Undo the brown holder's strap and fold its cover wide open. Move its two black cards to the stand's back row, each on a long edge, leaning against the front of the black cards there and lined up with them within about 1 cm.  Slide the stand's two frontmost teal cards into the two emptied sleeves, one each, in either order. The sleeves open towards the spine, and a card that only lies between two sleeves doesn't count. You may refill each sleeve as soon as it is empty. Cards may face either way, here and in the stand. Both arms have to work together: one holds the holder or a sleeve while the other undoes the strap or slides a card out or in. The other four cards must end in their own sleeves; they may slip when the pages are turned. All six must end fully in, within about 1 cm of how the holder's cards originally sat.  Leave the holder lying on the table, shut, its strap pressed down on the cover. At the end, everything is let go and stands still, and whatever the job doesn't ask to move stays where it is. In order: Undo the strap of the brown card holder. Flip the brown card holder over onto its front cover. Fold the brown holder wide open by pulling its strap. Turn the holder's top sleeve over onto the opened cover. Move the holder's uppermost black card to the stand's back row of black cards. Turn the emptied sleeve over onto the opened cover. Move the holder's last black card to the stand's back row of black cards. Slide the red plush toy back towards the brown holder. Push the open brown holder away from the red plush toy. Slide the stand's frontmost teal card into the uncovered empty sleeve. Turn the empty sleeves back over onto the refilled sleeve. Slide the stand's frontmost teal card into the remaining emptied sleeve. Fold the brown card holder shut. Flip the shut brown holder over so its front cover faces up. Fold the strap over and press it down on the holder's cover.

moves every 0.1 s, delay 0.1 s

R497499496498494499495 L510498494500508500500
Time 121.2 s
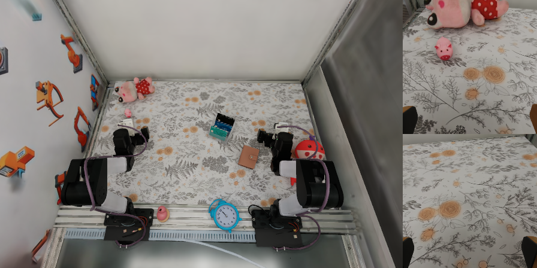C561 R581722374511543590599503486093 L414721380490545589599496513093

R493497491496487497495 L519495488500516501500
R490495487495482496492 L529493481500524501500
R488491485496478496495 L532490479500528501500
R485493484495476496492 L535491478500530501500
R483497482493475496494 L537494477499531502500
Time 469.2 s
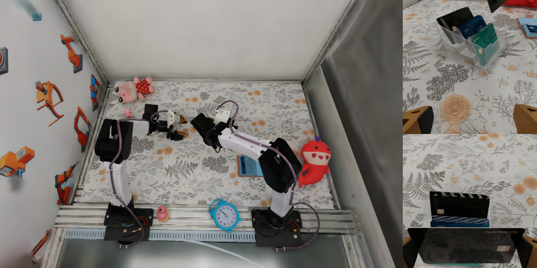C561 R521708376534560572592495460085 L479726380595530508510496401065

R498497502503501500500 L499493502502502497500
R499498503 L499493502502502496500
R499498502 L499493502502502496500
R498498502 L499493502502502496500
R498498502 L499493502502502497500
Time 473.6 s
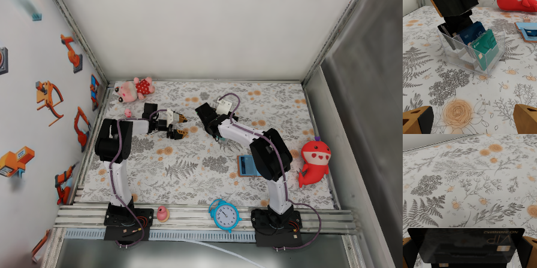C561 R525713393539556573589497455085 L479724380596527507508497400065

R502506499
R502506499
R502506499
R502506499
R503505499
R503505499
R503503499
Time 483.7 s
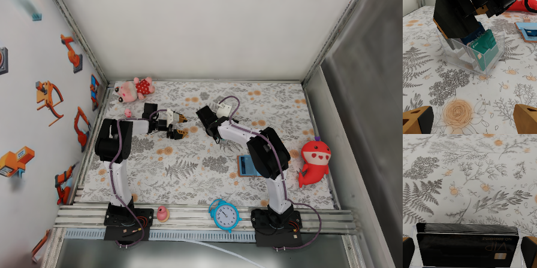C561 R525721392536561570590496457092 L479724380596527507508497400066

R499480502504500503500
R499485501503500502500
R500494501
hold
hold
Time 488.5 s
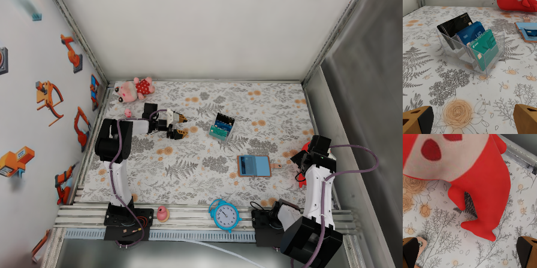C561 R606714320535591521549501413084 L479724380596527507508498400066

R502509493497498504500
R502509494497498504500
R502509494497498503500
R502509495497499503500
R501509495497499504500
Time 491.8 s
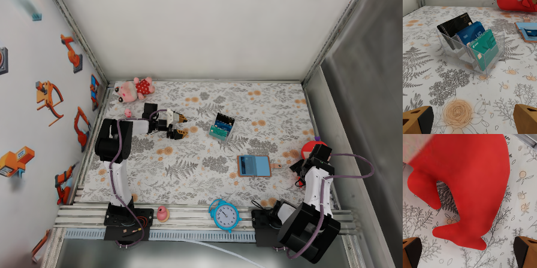C561 R607727316529594516550499413079 L479724380596527507508498400066

R505513505503502498500
R504512503502502499500
R504508503502502498500
R504507503502502498500
R503507503502502499500
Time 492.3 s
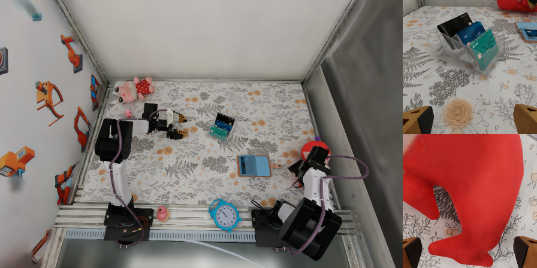C561 R607732317530594517550500413079 L479724380596527507508498400066

R503508502
R503508501
R503505501
R502502501
R503500501
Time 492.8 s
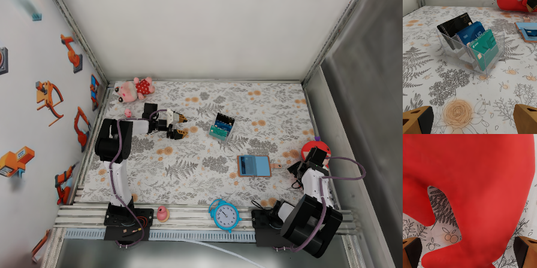C561 R608735317530594517550500413079 L479724380596527507508498400066

R502500501
hold
hold
hold
hold
hold
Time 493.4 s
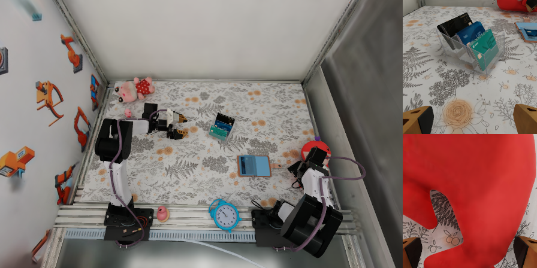C561 R608735318531593518549501413079 L479724380596527507508498400066

hold
hold
hold
hold
R501500499500500499495
R501500499500500499495
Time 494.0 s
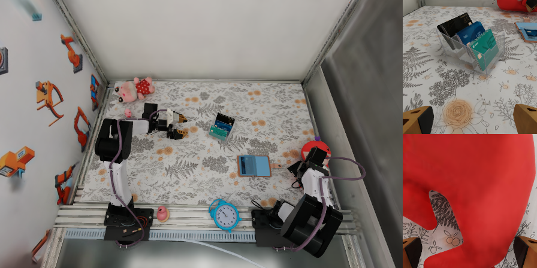C561 R608735318531593518549501413077 L479724380596527507508498400066

R501500499500500499494
R501499500500500499494
R501499500500500499494
R501498500500500499494
R502498500500500499494
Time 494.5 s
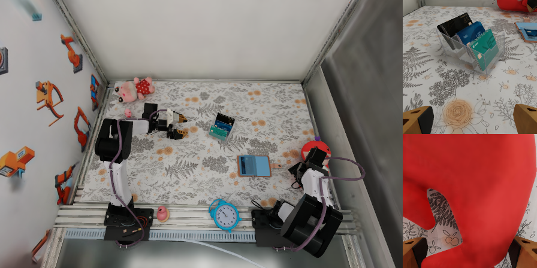C561 R608736317531594518548501413067 L479724380596527507508498400066

R501498500500500499494
R501498500500500499494
R501498500500500499494
R502498500500500499494
R501498500500500499494
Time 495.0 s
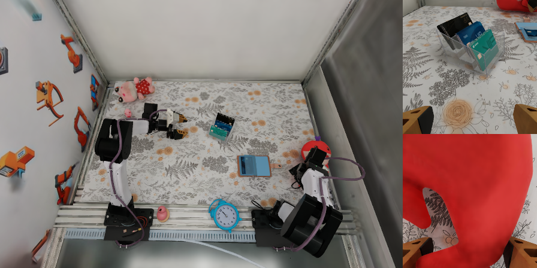C561 R608736317531594518548501413058 L479724380596527507508498400066

R501498500500500499494
R501499500500500499494
R501498500500500499494
R502498500500500499495
R501499500500500499495
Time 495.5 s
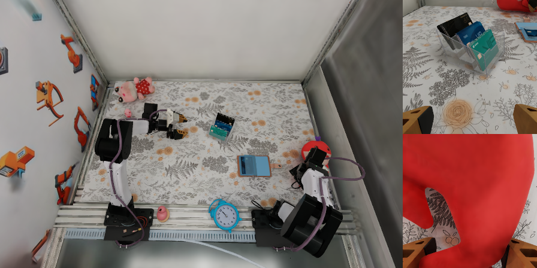C561 R608736317531594518548501412054 L479724380596527507508498400066

R501498500500500499507
R501498500
R501498500
R501498500
R502498500
R501498500
R501498500
R501499500
R501499500
R501499500
R501498500
R501498500
hold
R498499500
R494498501
R489498501500501500500
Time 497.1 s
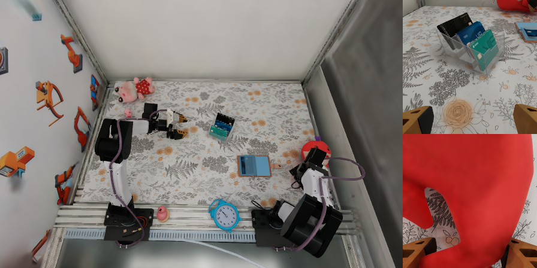C561 R607736318531593518549501413054 L479724380596527507508498400066

R487499500
R489499498
R490500496
R491500495499503500500
R490500495
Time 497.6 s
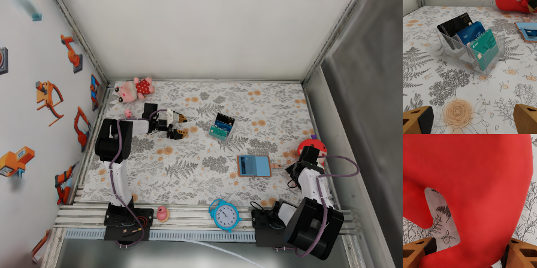C561 R603735319531593519549501413054 L479724380596527507508498400066

R493499495
R494500495
R494500495
R495500495
R497499495
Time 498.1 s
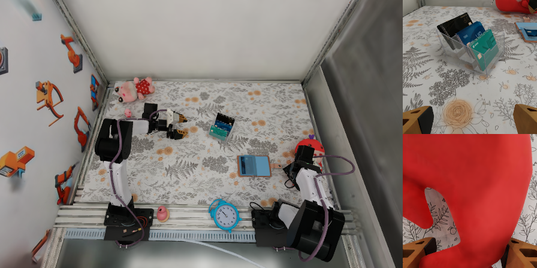C561 R600735320531593519548501412054 L479724380596527507508498400066

R499500494
R499500494
R499500494
R499500494
R499500495
R500500495
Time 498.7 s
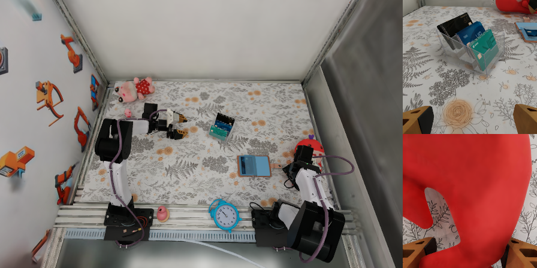C561 R600735319531593518547502412054 L479724380596527507508498400066

R500500495
R500500496
R500500496
R500500496
R500500496
R500500496
R500500496
R500500497
R500500498
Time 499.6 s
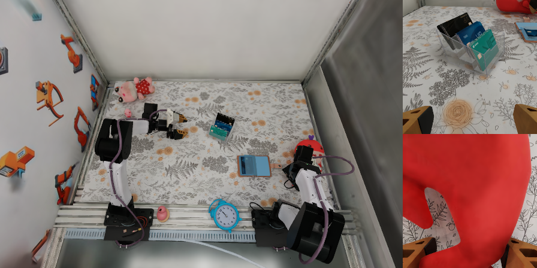C561 R600735319531593518547501412053 L479724380596527507508498400066

hold
hold
R500500500500500500523
R500500501501500500523
R500500501501500500514
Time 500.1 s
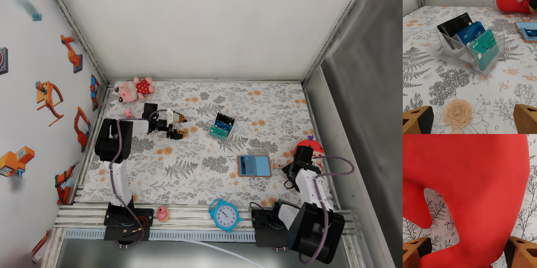C561 R600735318532593517547500412075 L479724380596527507508498400066

hold
hold
hold
R499488500
R497475499
R492457501
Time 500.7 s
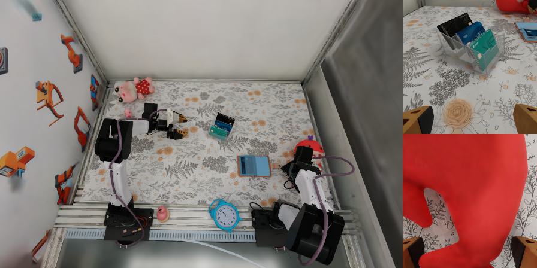C561 R600734317532593517547501412075 L479724380596527507508498400066

R488444505
R481457507497493502495
R477478505493486504495
R474495503489481506490
R472500506488477507493
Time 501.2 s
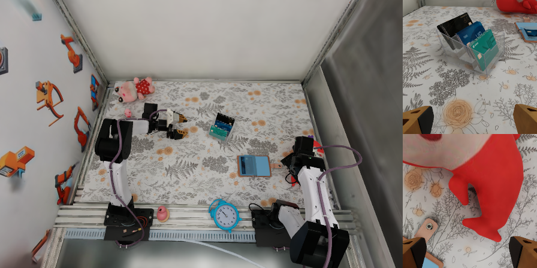C561 R594720321529593520556500417068 L479724380596527507508498400066

R470497513490474508490
R468495516492472509493
R468495517492471510489
R467495516492471510493
R466496516492471510490
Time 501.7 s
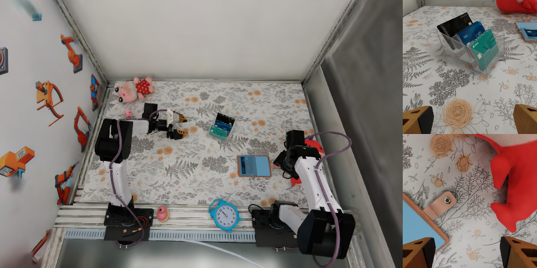C561 R585720327517597516578496438053 L479724380596527507508498400066

R465496516492470510493
R466503514493472513492
R466510512493474515495
R466516510494475517493
R464518512496475519495
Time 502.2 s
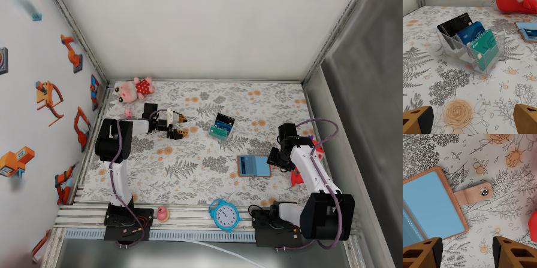C561 R576723330503600508593500464041 L479724380596527507508498400066

R471511512499481515500
R472511512500482515500
R473511511499483514500
R473513510498483514500
R477510508499487512500
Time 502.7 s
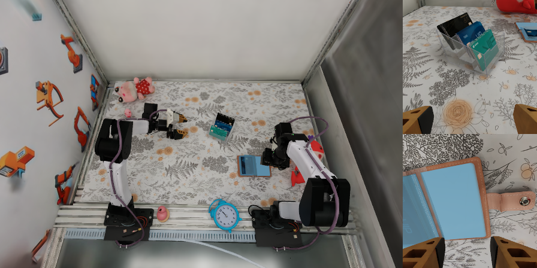C561 R569728333490599503598511482038 L479724380596527507508498400066

R479507509500489512492
R480506508500490511492
R480507507499490511495
R481506507499490511500
R481505508500490511500
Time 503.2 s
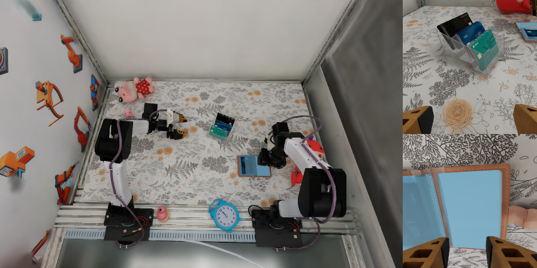C561 R566731334483599501598517491031 L479724380596527507508498400066

R481505508500490510500
R482504508500491510500
R484502508501493509500
R487500508501495508500
R488498507501496507500
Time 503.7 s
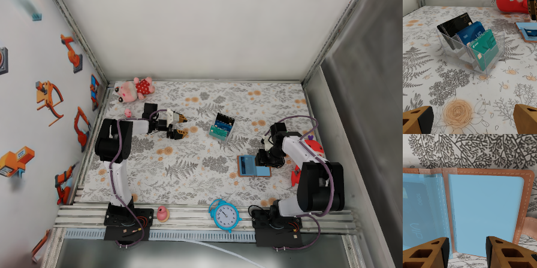C561 R564733335479598499598521497031 L479724380596527507508498400066

R488498506501497507500
R489498506501497506500
R489498506501497506500
R489499506501497506500
R489499506501497506500
R489499506500497506500
R489498506500497506500
R489498505500497506500
R489498506500497506500
R489498506500497506500
R489498506500497506500
R487501505500496510500
R484503504500494512500
R485504504500494513500
R486504504501496512500
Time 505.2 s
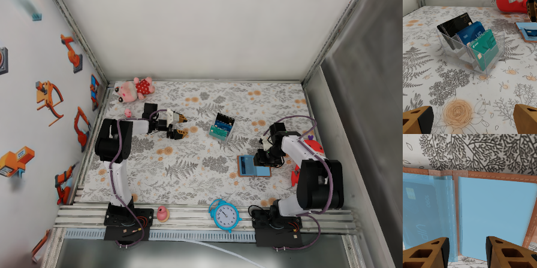C561 R561734335474596498597526501031 L479724380596527507508497400066

R486504503501497512500
R486505502500498512500
R489506500499499510500
R492506498499500508500
R494504498499500506500
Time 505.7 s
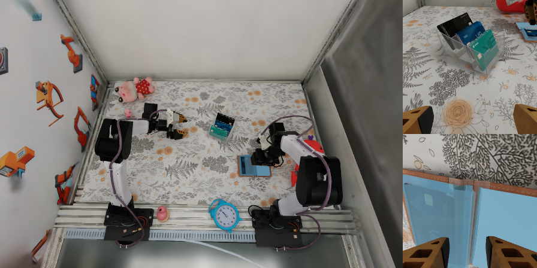C561 R558735336467594498594533504031 L479724380596527507508497400066

R495503498499500506500
R496502499499500505500
R496502498499500505500
R497502498499500505500
R497502498499500505500
R497502498499500505500
R496502498499500505500
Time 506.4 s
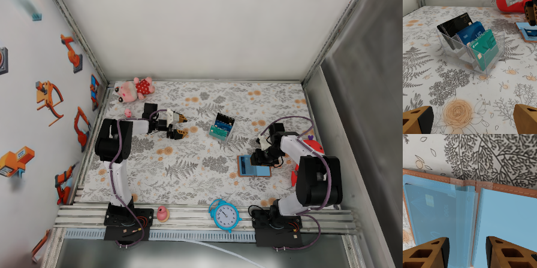C561 R558735336466594498594534504031 L479724380596527507508497400066

R496502498499501505500
R497502498498500504500
R497502498499500503500
R498502498499500503500
R498502498499500503500
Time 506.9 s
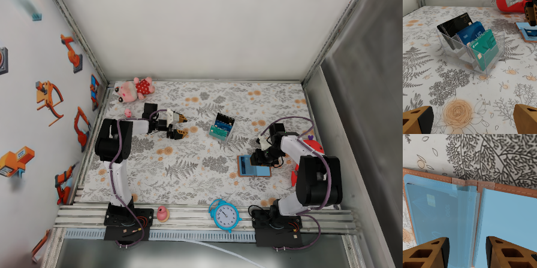C561 R558736336465593498593535504031 L479724380596527507508497400066

R498502498499500503500
R498501498499501503500
R498501498499501503500
R498502498499501503500
R498502499499501503500
R498501499499501503500
R498501499499501503500
R498501499499500503500
R498501499499500503500
R498501499499500503500
R498501499499501503500
R498501499498501503500
R498501499
R498501499
R498500499
hold
